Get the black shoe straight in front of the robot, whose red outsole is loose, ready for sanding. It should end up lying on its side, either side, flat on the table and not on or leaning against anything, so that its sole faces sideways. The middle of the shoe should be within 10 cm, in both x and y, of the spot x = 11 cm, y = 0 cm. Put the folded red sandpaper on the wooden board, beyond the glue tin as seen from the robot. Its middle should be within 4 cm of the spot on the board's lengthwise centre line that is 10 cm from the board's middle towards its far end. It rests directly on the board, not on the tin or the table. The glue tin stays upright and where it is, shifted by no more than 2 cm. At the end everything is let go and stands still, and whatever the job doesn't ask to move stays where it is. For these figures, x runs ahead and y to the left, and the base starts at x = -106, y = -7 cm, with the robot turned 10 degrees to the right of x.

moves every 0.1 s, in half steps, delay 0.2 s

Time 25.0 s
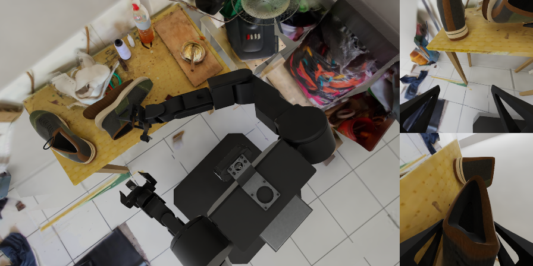C581 R425764305405528488471405513084e541737340 L431778245432554549565514575099e512758160

R497500506506498509490
R497500506506498509490
R497504508507500507490
R498506510506500506490
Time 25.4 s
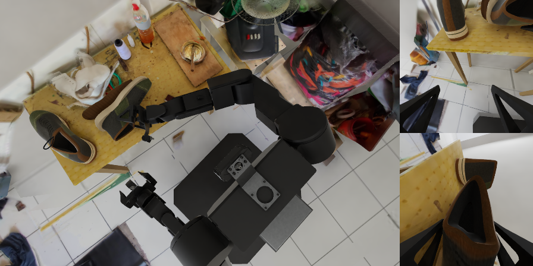C581 R425765305404524486475403506084e541737339 L431778245432554549565514575099e512758160

R498508510
R497504511
R497502511
R497502511
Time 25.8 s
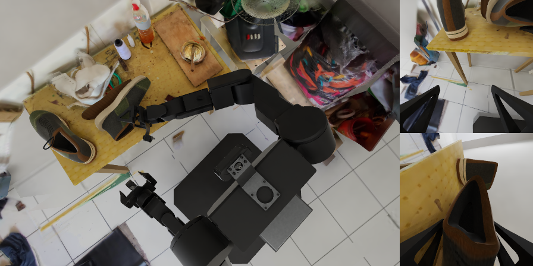C581 R425766305404522485478403503084e541737339 L431778245432554549565514575099e512758160

R497502511
R497502511
R497502511
R497502511
R497502511
R497502511
R497502511
R497502511
R497502511
R497502511
R528502515506502500514
R558502519511500497514
R566500519509500497513
R566490511
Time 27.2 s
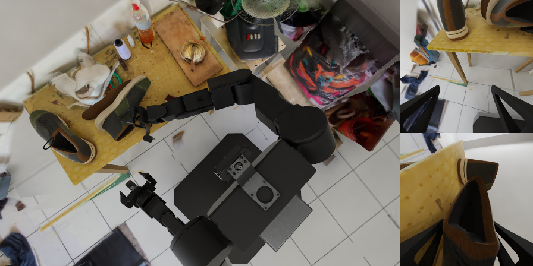C581 R425766305404522485477403501084e541737339 L431778245432554549565514575099e512758160

R567482497
R575476483
R568470476
R551466470499496504500
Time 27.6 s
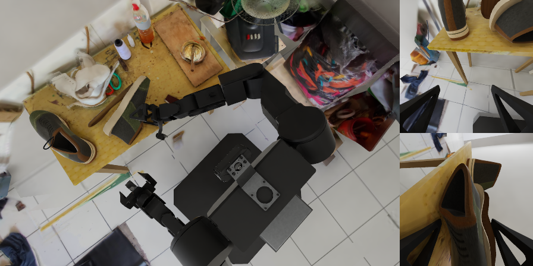C581 R439768308404526488474404497096e553736345 L431778244432554549565514575099e513758160

R539466468499496504500
R530468474497498506500
R527472474497498506500
R523478478
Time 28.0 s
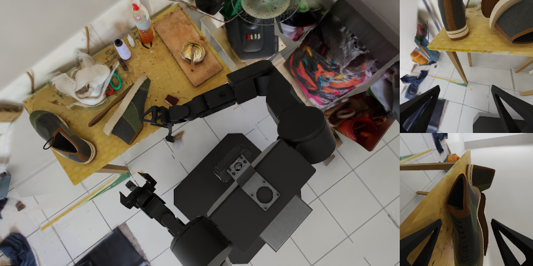C581 R447765305404526487474404496096e560735347 L431778244432554549565514575099e513758160

R520480483
R517480486
R519482488
R517482486
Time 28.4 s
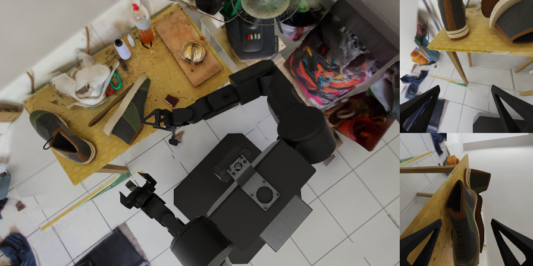C581 R451762301404525487475403497096e562735347 L431778244432554549565514575099e513758160

R517482486
R514484489
R511488495
R509492497
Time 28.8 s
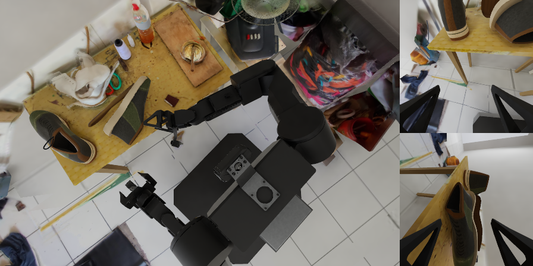C581 R453761299404525486475403497096e563735348 L431778244432554549565514575099e513758160

R507492499
R506490497
R506490497
R504492499
R501494501
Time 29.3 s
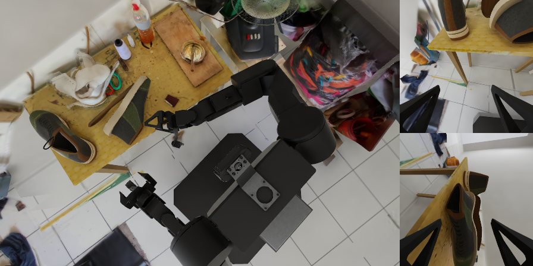C581 R453761299404525486475403497096e563735348 L431778244432554549565514575099e513758160

R500496503
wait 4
R506500506489510497500
R511502514477522497500
R515502516470526495500
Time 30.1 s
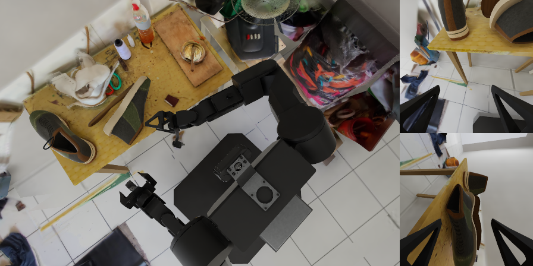C581 R454760299404525487475403498096e564736347 L431778244432554549565514575099e513758160

R514502517469526494500
R511496520470526495500
R511494520472526497500
R511496514470524498495
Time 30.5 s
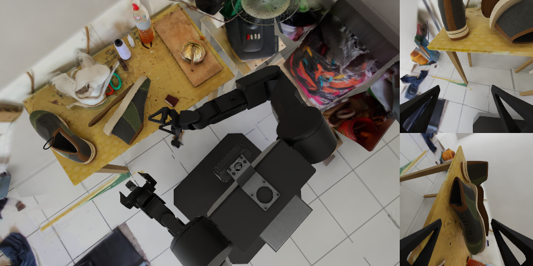C581 R457761302404527498473405518096e568740344 L431778244432554549565514575099e513758160

R510496510470524498495
R510496513469526497495
R506492509468526498500
R504490504469524499500
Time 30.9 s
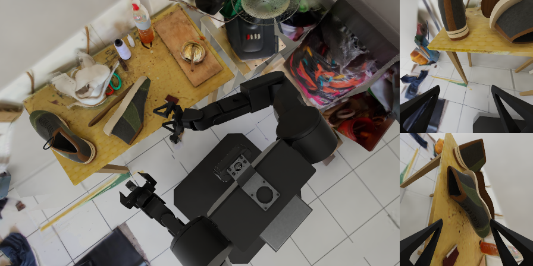C581 R461762308406532513476413543091e574744340 L431778244432554549565514575099e513758160

R504492504469524499500
R507494507469524499500
R504494507469524499500
R504494507469524497500
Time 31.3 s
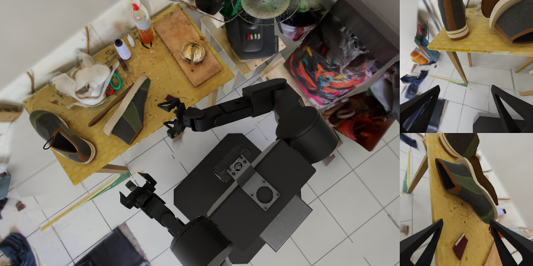C581 R463762312410537523483422561090e576748336 L431778244432554549565514575099e513758160

R503492506468524498500
R503492506469526499495
R504496504469526499495
R503498503469524499500
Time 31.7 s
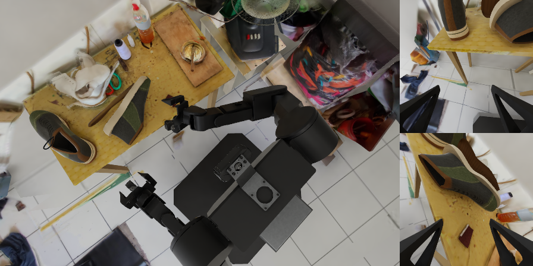C581 R467763316418547532496438579089e577753331 L431778244432554549565514575099e513758160

R501498507469524499500
R500498506469524499500
R499500504469526499500e484528454
R499502501468526498500e480526453
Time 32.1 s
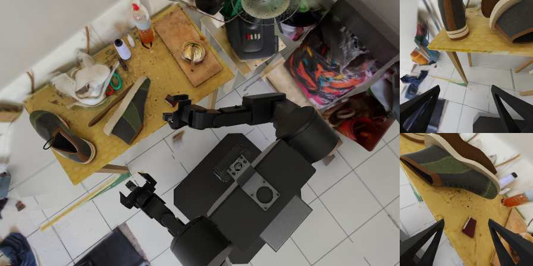C581 R469764319426556537510455589085e577757325 L431778244432554549565514575099e513758160

R497504503466526499500
R500512517469524499495
R505526528469526497495
R502540531472526494495
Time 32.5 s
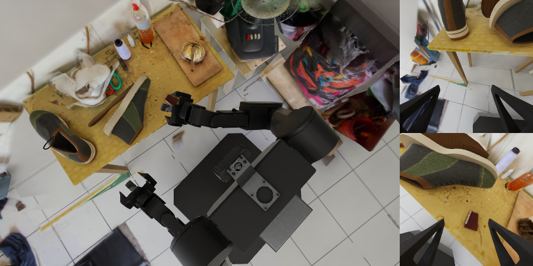C581 R470764321434564538527473592084e574761318 L431778244432554549565514575099e513758160

R495544521473520495500
R491538511477516497500
R494526506486510497500
R493524501487508496500
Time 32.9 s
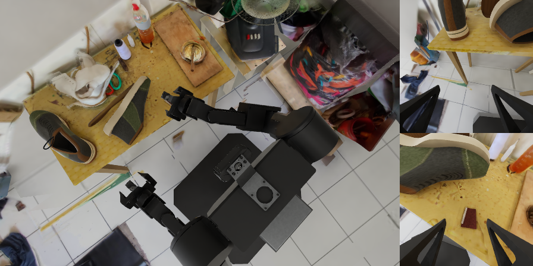C581 R472769327441572537541488590079e573762314 L431778244432554549565514575099e513758160

R491522503486508497500
R490522504484508498500
R490520504487508498500
R491520503487508498500
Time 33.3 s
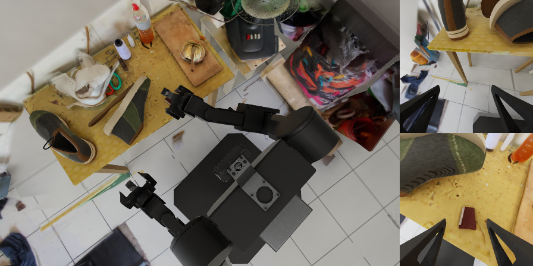C581 R472773329444575535546493588079e572763313 L431778244432554549565514575099e513758160

R490518501487508498500
R490516501489506500500
R490512498492504500500
R492508497
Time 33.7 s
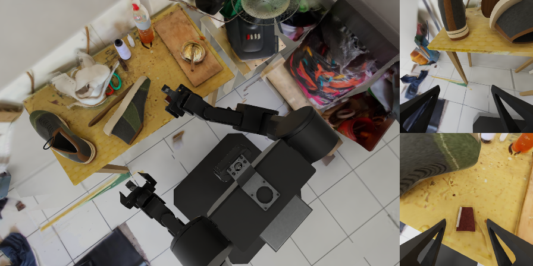C581 R472775331447577534550497586079e571763312 L431778244432554549565514575099e513758160

R490504496
R490504496
R490504496
R492502497
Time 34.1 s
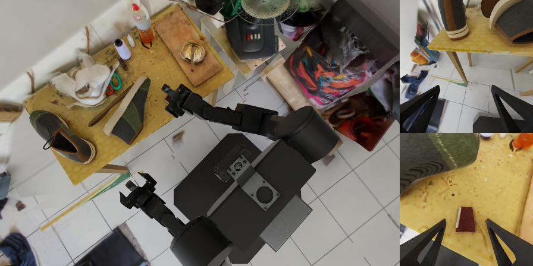C581 R472776331447578533552498586079e571764311 L431778244432554549565514575099e513758160

R494500500
hold
hold
hold
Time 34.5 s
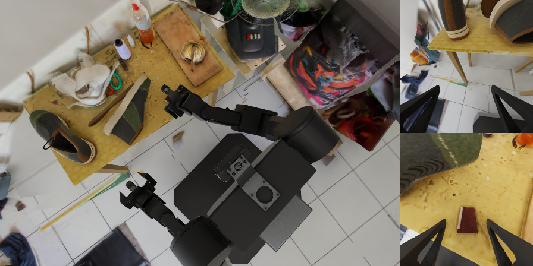C581 R471777330448579532552500585079e570764310 L431778244432554549565514575099e513758160

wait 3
R499506501
R500512503
R501518501
R504520501
R504520501
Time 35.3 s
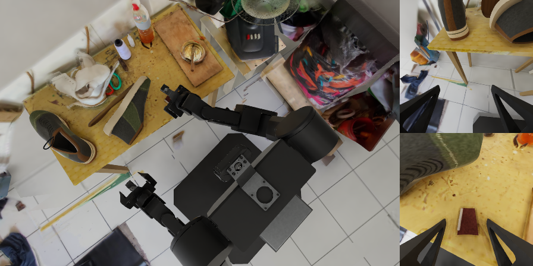C581 R471778331447579532552500585079e570764310 L431778244432554549565514575099e513758160

R507522502
R508520500
R510518499
R510514496
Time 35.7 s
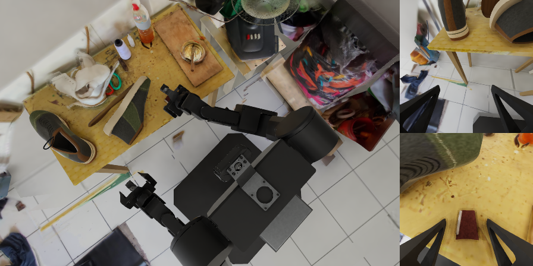C581 R470779331446578533552500585079e570764310 L431778244432554549565514575099e513758160

R510512496500502497460
R510510496500502497460
R507510496499500499461
R506508494499500499481
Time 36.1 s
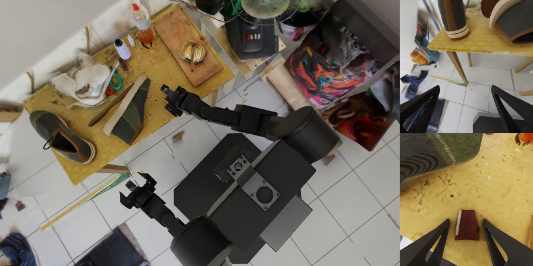C581 R470780332447578533552500585055e570764310 L431778244432554549565514575099e513758160

R506508497500500497488
R504506496500500497489
R504506496499500499489
R504506496
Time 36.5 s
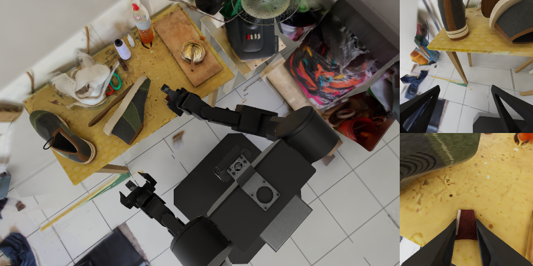C581 R471781332447578533553500585036e570764310 L431778244432554549565514575099e513758160

R506506497
R504506496
R504506499
R504506499
R504506499
R504506499
R504506499
R504506499
R504506499
R504506499
R504506499
R504506499
R490470524503500503490
R477434551506500509490
R462402576510500516490
R452374597517502523490
R463380614518504522490
R473398613514504517490
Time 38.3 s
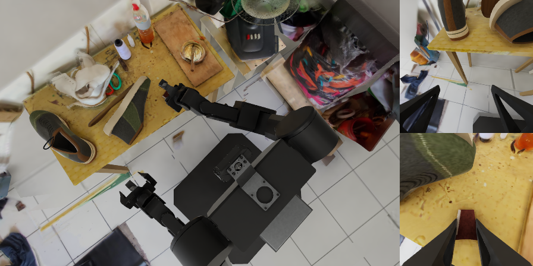C581 R468774337444577532552502585035e568762314 L431778244432554549565514575099e513758160

R488426614510508510490
R495444607506508503490
R498456599503508500490
R496460571506506503490
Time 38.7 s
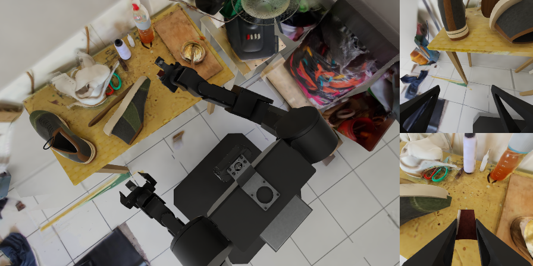C581 R464761354440571536553502584035e564757324 L431778244432554549565514575099e513758160

R500462572506508503490
R503468578504506501490
R507464602504508501490
R506460581506508503490
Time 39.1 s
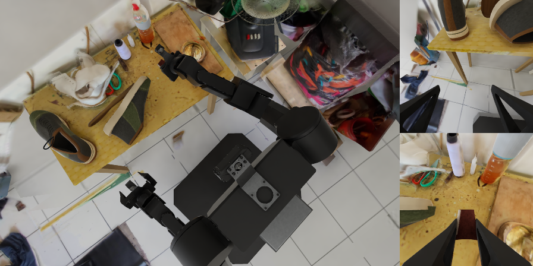C581 R465761364443573537556502583035e564753329 L431778244432554549565514575099e512758160

R503464575506508503490
R500466578504506504490
R508462601503508503490
R509458581506508503490
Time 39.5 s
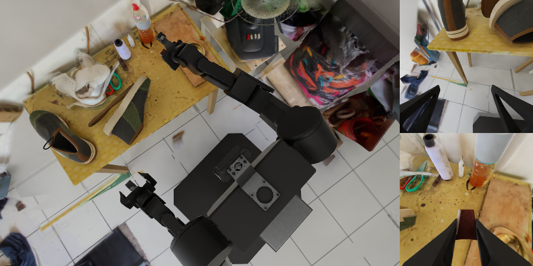C581 R467760374446575538558501581035e564750333 L431778244432554549565514575099e512758160

R506462575506508503490
R502466576503506503490
R507462599501508501490
R507454582506508503490
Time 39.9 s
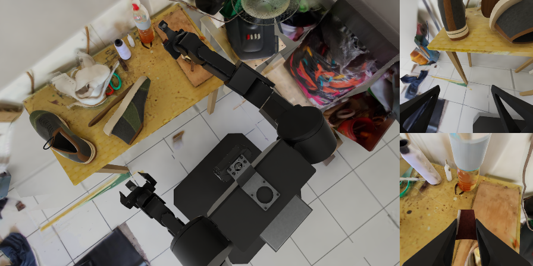C581 R469761387448576539561501579035e564745339 L431778244432554549565514575099e512758160

R507464577506508503490
R503474578503506503490
R511474598501510501490
R510462577504510501490
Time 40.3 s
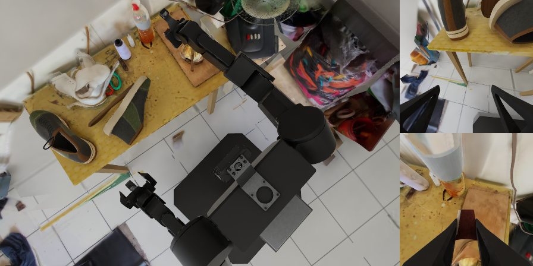C581 R470760397450577540563500578035e563741343 L431778244432554549565514575099e512758160

R507488560500508500490
R499514551497502497490
R499526554496504496490
R495500541
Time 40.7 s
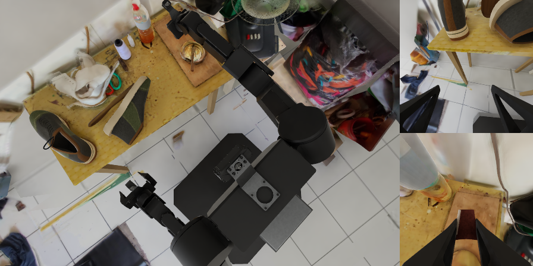C581 R473764409454579540566500575035e560736347 L431778244432554549565514575099e512758160

R490498524500502500490
R481498515500498500490
R480498514
R477490511500498503490
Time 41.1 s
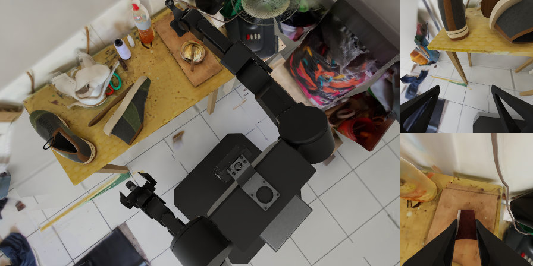C581 R476772414459582539568500573035e559733348 L431778244432554549565514575099e512758160

R477486511
R476480512
R474478511504500504490
R477482508
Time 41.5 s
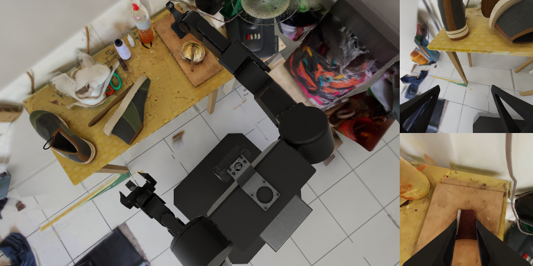C581 R476778415461584536568500574035e557732349 L431778244432554549565514575099e512758160

R479488507501498501490
R480492505
R481490507
R482486504
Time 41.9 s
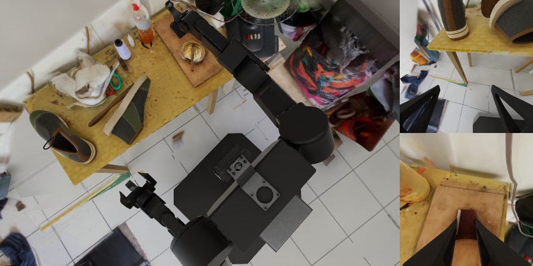C581 R475778416460584537568500573035e556732349 L431778244432554549565514575099e512758160

R483486503
R484486501
R484486501
R484486501
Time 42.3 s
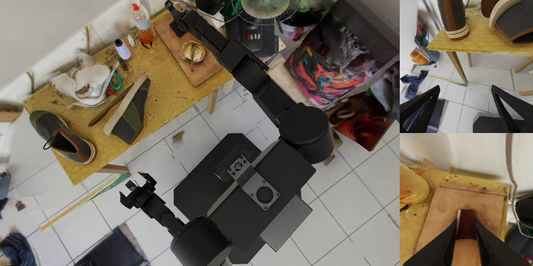C581 R475778416460584537568500573034e555731349 L431778244432554549565514575099e512758160

R487490501
R493492501
R497492503
R499492504
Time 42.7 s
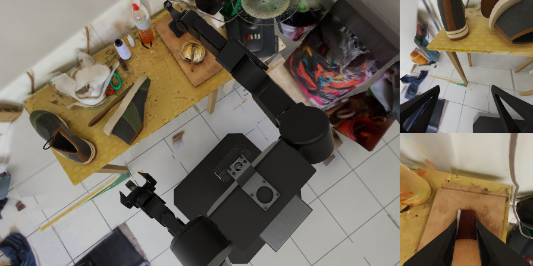C581 R474778416460584537568500574034e554730349 L431778244432554549565514575099e512758160

R499492504
R499492504
R499492504
R499492504
R500494503
R500496503
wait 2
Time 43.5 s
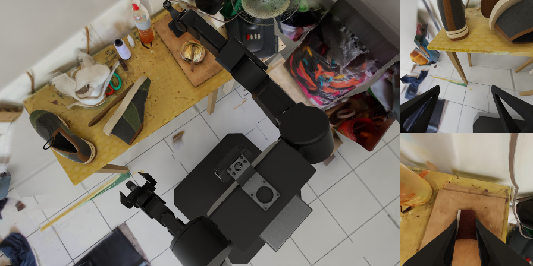C581 R473777416459584537567500574034e554730350 L431778244432554549565514575099e512758160

R501498501500500500531
R501498501500500500531
R501498501500500500522
R501498501500500500505
hold
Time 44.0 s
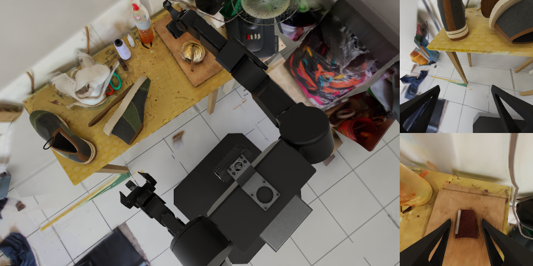C581 R473777416459584537567500574061e554730350 L431778244432554549565514575099e512758160

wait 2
R504452496504500504500
R509404492508500509500
R517370483519498520500
R539380474521500524500
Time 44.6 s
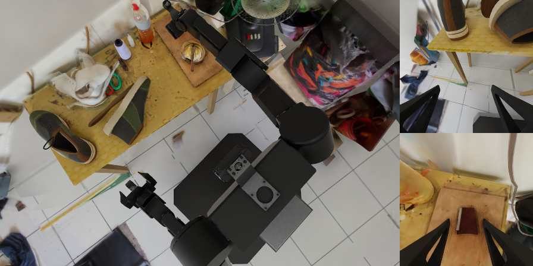C581 R473773415460584537567500574064e556731349 L431778244432554549565514575099e512758160

R553400457521498524500
R550400451521498524500
R532432469515498516500
R512470486507498507500
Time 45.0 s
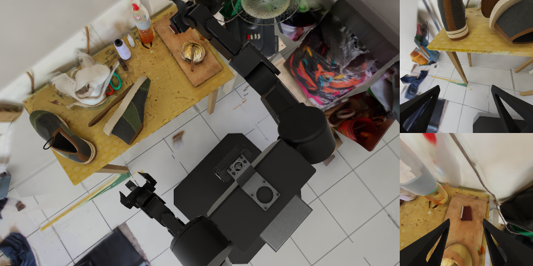C581 R480750410449572547568500574064e567736348 L431778244432554549565514575099e512758160

R507502496
R510510499
R508510500
R508510500
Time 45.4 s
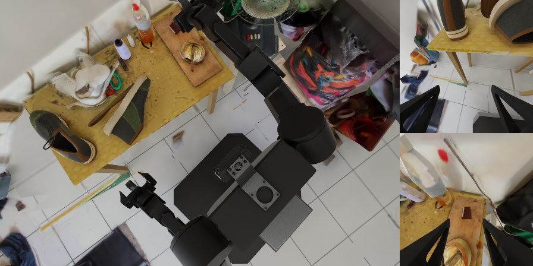C581 R482743407445566550567499574064e572738346 L431778244432554549565514575099e512758160

R508510500
R508506500
R506502500
hold
hold
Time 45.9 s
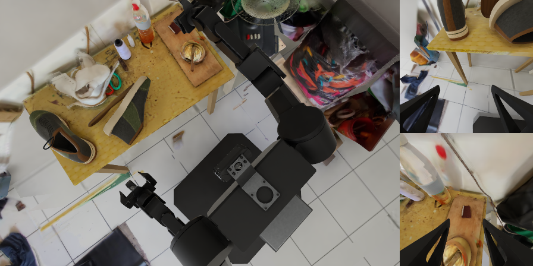C581 R483744407445567550567500574064e573738346 L431778244432554549565514575099e512758160

hold
hold
hold
hold
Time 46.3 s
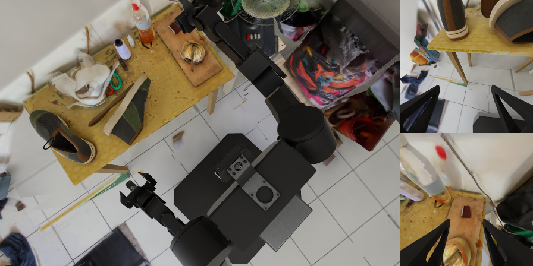C581 R483744407445567550567500574064e573738346 L431778244432554549565514575099e512758160

hold
hold
hold
hold
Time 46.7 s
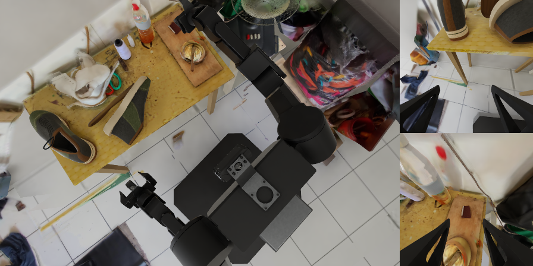C581 R483744407445567550567500574064e573738346 L431778244432554549565514575099e512758160

hold
hold
hold
hold
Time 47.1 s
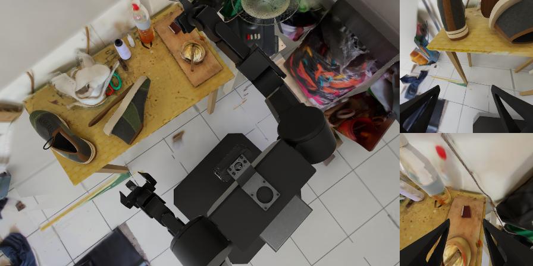C581 R483744407445567550567500574064e573738346 L431778244432554549565514575099e512758160

done
